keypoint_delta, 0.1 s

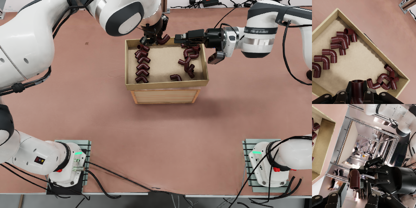R 71 623 480, -100 -2 -2, 2 -94 -34, 40. L -8 634 485, 15 97 20, 67 -25 70, 23. Camera 1047, -2 95 32, 100 2 0

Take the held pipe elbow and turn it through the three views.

R490505506499502501500494497 L501500500484505485514493517
